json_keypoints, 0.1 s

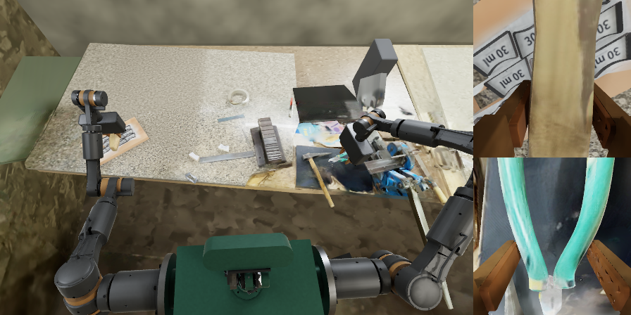R 468 -458 44, 1 1 -100, -98 -19 -1, 44. L 612 515 67, 12 0 -99, 3 -100 1, 30. Camera -31 24 996, 48 -2 -88, -5 -100 0
{"right": {"points": [467.3, -459.6, 164.1, 499.6, -452.3, 44.4, 437.1, -464.6, 43.8]}, "left": {"points": [597.1, 515.5, 186.3, 612.3, 490.3, 67.4, 610.7, 540.2, 67.1]}}

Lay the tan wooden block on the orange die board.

{"right": {"points": [462.7, -462.8, 146.0, 491.2, -456.4, 26.1, 435.2, -467.0, 25.8]}, "left": {"points": [594.0, 552.6, 180.6, 609.6, 530.8, 61.6, 607.4, 574.6, 61.4]}}
